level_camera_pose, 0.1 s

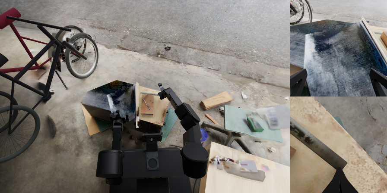R 149 1209 752, -18 91 36, 88 -1 48, 0. L -211 1146 547, -2 34 94, 100 0 2, 99. Camera 1225, 0 85 52, 100 1 0
R537802438482591536588499548000 L447786387498534594600500502099

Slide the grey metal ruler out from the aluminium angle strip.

R539804435484593533590500544000
